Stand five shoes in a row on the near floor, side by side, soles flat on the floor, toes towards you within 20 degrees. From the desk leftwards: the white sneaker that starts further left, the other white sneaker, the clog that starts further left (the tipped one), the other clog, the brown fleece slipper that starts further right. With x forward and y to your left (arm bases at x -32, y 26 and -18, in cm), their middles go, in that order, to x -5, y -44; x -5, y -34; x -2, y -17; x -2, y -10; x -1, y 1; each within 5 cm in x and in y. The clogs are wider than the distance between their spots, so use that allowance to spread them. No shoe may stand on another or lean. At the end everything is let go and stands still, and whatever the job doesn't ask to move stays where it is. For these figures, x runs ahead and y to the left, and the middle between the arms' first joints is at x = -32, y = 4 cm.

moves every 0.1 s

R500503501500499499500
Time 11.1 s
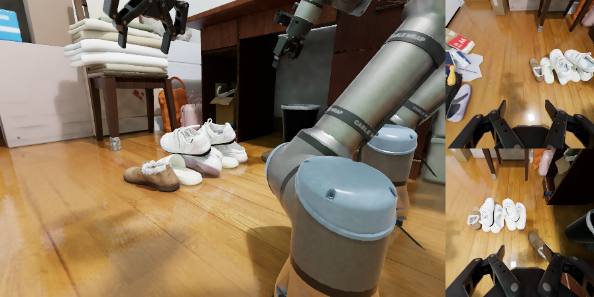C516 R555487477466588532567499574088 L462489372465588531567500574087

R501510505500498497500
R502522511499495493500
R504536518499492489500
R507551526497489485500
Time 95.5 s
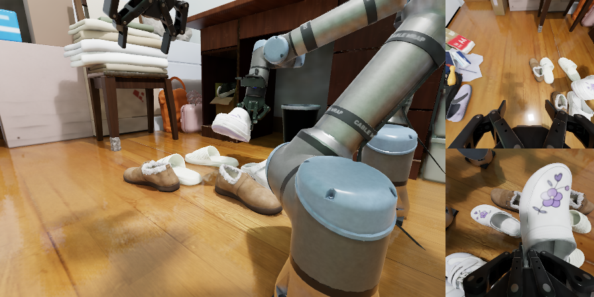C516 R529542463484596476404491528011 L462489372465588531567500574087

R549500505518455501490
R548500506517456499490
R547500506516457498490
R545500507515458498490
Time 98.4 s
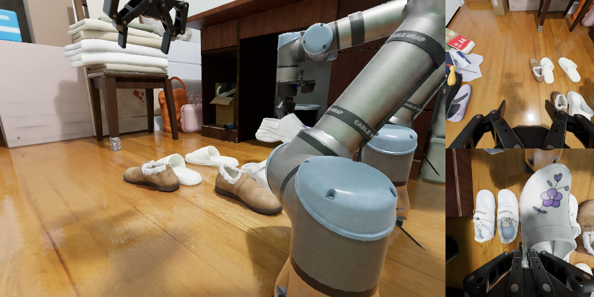C516 R564542469505600508437509423011 L462489372465588531567500574087

R501513500
R502518500
R502520500500502500490
R501517500
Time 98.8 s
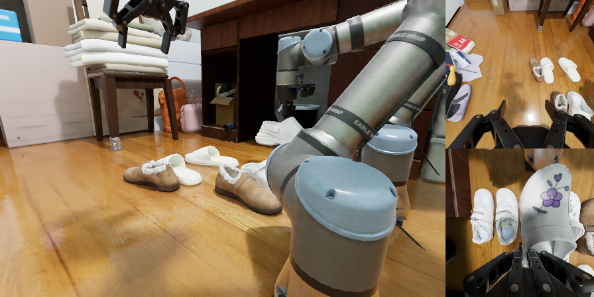C516 R564545469505600508436509423011 L462489372465588531567500574087

R501519500
R501520500
R501517500
R501519500
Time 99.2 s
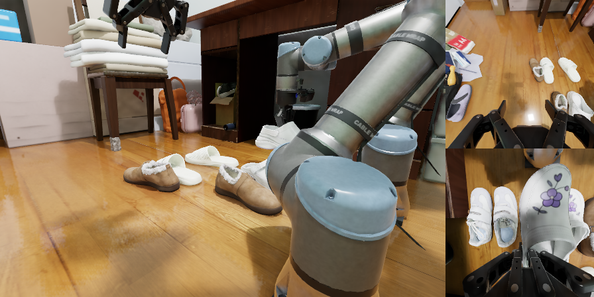C516 R564550469504600508435509424011 L462489372465588531567500574087

R501520499
R501517499
R501519499
R501520500
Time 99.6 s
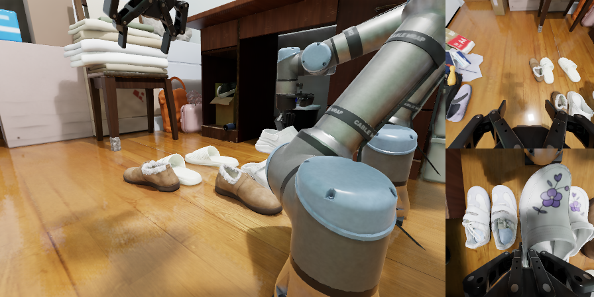C516 R564554469504600508435509424011 L462489372465588531567500574087

R501517500
R501519500
R501520500
R501517499
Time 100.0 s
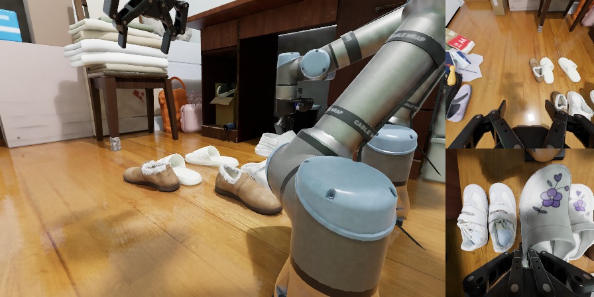C516 R564558469504600508435509424011 L462489372465588531567500574087

R501519499
R501520499
R501517500
R501519500
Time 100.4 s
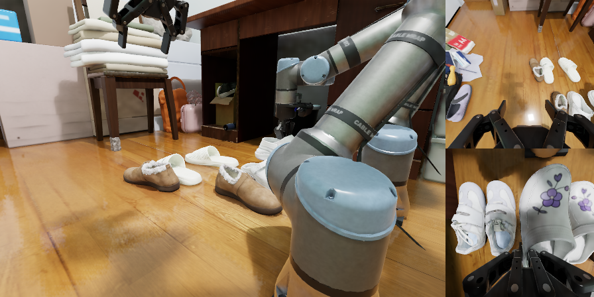C516 R564562469504600508435509424011 L462489372465588531567500574087

R501520500
R501517499
R501519499
R501520499
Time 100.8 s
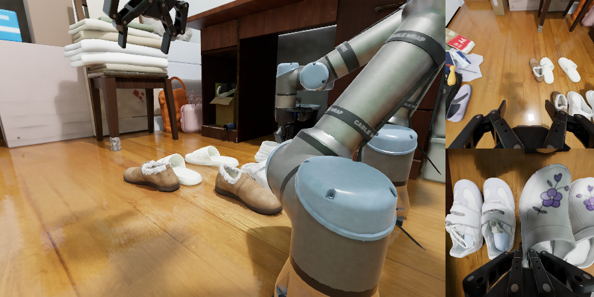C516 R564566469504600508435509424011 L462489372465588531567500574087

R501517500
R501519500
R501520500
R501517499
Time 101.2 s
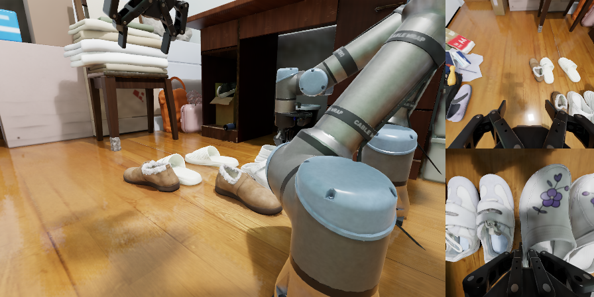C516 R564570469504600508435509424011 L462489372465588531567500574087

R501519499
R501520499
R501517499
R501514500500500499518
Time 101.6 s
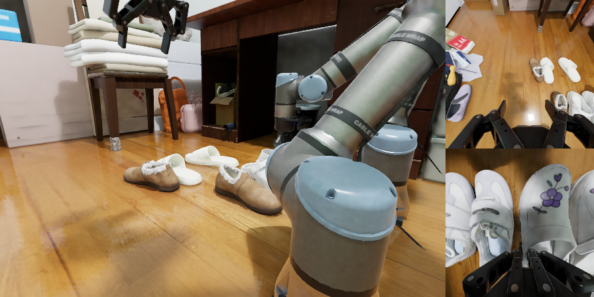C516 R564575469505600508435509424011 L462489372465588531567500574087

R501511500500500499518
R501508500500500499518
R501505499500500500518
R500494498500500500515
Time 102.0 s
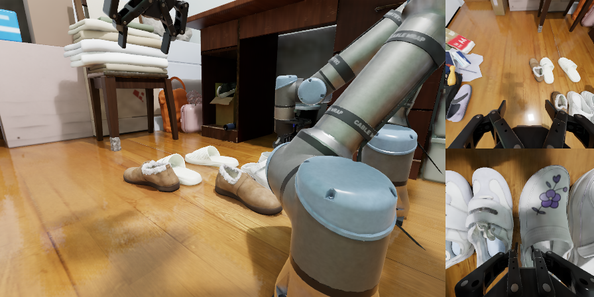C516 R564576469505600508435509424029 L462489372465588531567500574087

R500483498
R499467497
R498455496
R498442496500500500511
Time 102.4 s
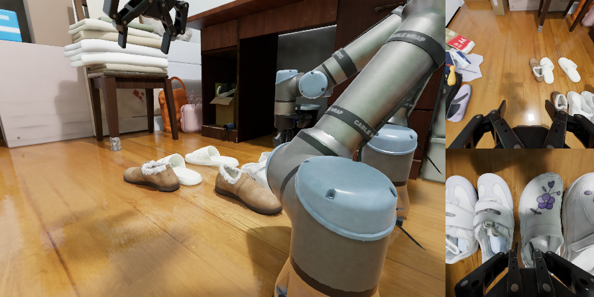C516 R564570469505600508435509424029 L462489372465588531567500574087

R498433496500500500511
R499426497499500500540
R500422498500500500540
R500420498500500500540
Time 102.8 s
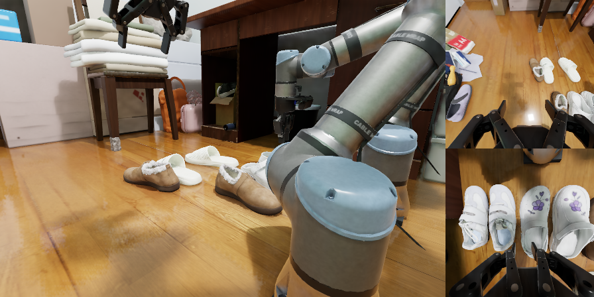C516 R563553468505600508435509424045 L462489372465588531567500574087

R501419498500500500540
R501433498500500500537
R501446499500500500522
R501465499500500500515
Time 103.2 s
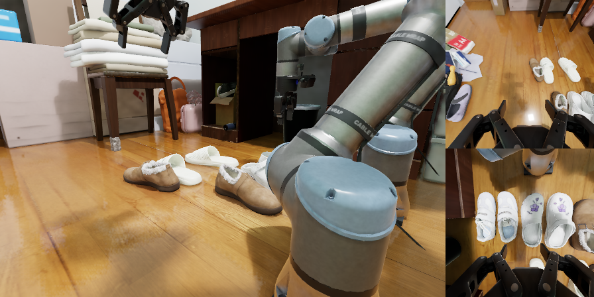C516 R563536468505600508435509425081 L462489372465588531567500574087

R501479499500500500510
R500489500
R500495500
R500498500
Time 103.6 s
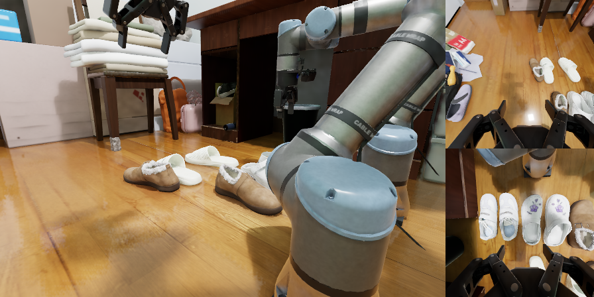C516 R563532468505600508435509425087 L462489372465588531567500574087

hold
hold
hold
hold
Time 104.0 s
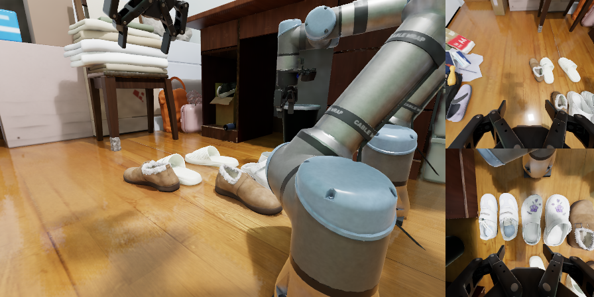C516 R563532468505600508435509425087 L462489372465588531567500574087

hold
hold
hold
hold
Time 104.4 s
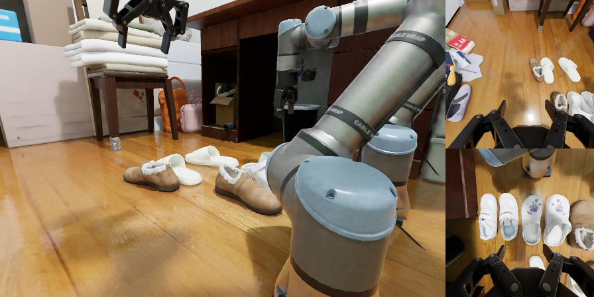C516 R563532468505600508435509425087 L462489372465588531567500574087

hold
hold
hold
hold
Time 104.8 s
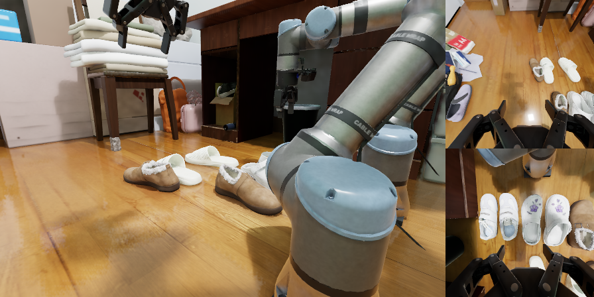C516 R563532468505600508435509425087 L462489372465588531567500574087

done
